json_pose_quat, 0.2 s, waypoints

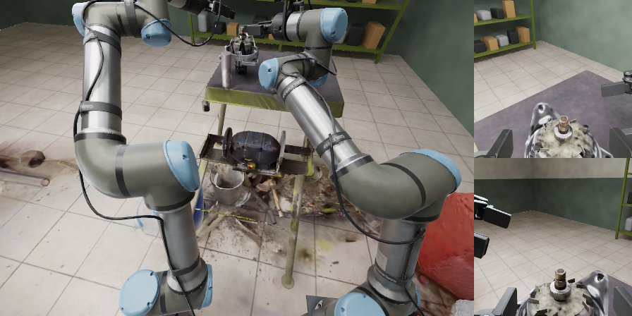R 753 49 1110, 70 68 -20, 70 -72 0, 88. L 750 151 1146, 66 -64 -38, -70 -72 0, 88. Camera -96 37 1331, 68 5 -73, 9 -100 2
{"right": {"position": [0.753, 0.049, 1.110], "rotation": [0.237, -0.719, -0.291, -0.584], "gripper": 0.088}, "left": {"position": [0.750, 0.151, 1.146], "rotation": [0.207, 0.771, -0.312, 0.514], "gripper": 0.088}}

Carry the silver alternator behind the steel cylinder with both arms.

{"right": {"position": [0.753, 0.049, 1.108], "rotation": [0.237, -0.721, -0.291, -0.583]}, "left": {"position": [0.751, 0.150, 1.146], "rotation": [0.209, 0.772, -0.312, 0.513]}}
